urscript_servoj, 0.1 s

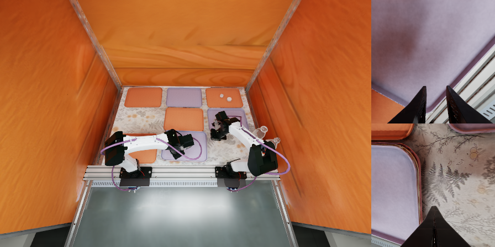R joints 20 76 48 -54 -14 18, 208 -196 75, 4 27 -96, 1 -96 -27, 0. L joints -73 89 64 -61 -8 -13, 108 44 100, 14 -3 -99, -85 -52 -10, 22. Camera -176 4 944, 50 -2 -86, 0 -100 2
servoj([0.3442, 1.3219, 0.8312, -0.9454, -0.2446, 0.3164]) # right
rq_move(255) # right
servoj([-1.2663, 1.5506, 1.1219, -1.0679, -0.1312, -0.2226]) # left
rq_move(193) # left

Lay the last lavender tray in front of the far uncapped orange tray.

servoj([0.3489, 1.2908, 0.8400, -0.9929, -0.2508, 0.3263]) # right
servoj([-1.4065, 1.6059, 1.1607, -1.0759, -0.3396, 0.0578]) # left
